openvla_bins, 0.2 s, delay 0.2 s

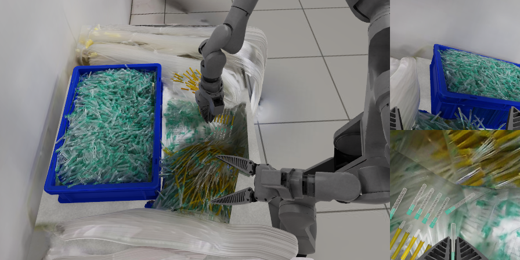R 54 -42 1229, 0 56 83, -96 24 -16, 4. L 65 143 899, -91 0 42, 12 -95 28, 119. Camera 1068, 0 -56 -83

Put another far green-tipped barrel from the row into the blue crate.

108 123 118 126 127 141 0 128 128 128 128 128 128 253
